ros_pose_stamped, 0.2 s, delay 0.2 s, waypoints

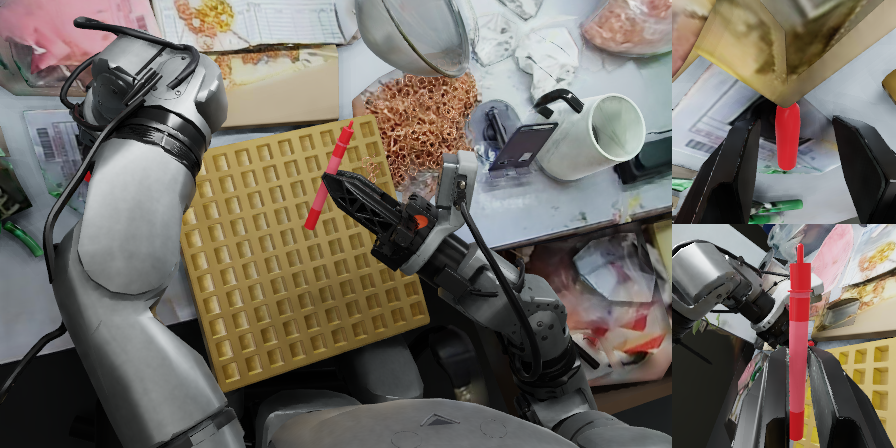R 250 26 309, 62 77 -16, 39 -48 -79, 10. L 297 216 180, -17 10 -98, -62 -78 2, 40. Camera 164 206 856, 8 -31 -95, -4 -95 31
right_pose: {position: {x: 0.2500, y: 0.0265, z: 0.3093}, orientation: {x: -0.761, y: 0.014, z: -0.398, w: 0.512}}
right_gripper: {position: 0.0101}
left_pose: {position: {x: 0.2971, y: 0.2156, z: 0.1802}, orientation: {x: -0.939, y: 0.329, z: 0.098, w: 0.021}}
left_gripper: {position: 0.0400}

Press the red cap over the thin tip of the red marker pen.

right_pose: {position: {x: 0.2500, y: 0.0265, z: 0.3090}, orientation: {x: -0.761, y: 0.011, z: -0.396, w: 0.514}}
right_gripper: {position: 0.0000}
left_pose: {position: {x: 0.2982, y: 0.2194, z: 0.1799}, orientation: {x: -0.941, y: 0.324, z: 0.097, w: 0.029}}
left_gripper: {position: 0.0000}
